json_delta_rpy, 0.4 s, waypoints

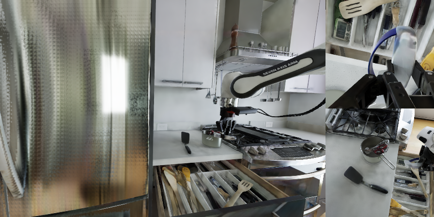R 398 177 179, 5 -1 -100, -6 100 -1, 30. Camera -57 720 380, 94 -34 -9, -33 -94 3

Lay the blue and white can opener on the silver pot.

{"arm": {"position": {"x": 22.7, "y": -12.5, "z": 45.6}, "rotation": {"roll": 0.4, "pitch": 0.3, "yaw": -5.5}, "grip": 0.00}}
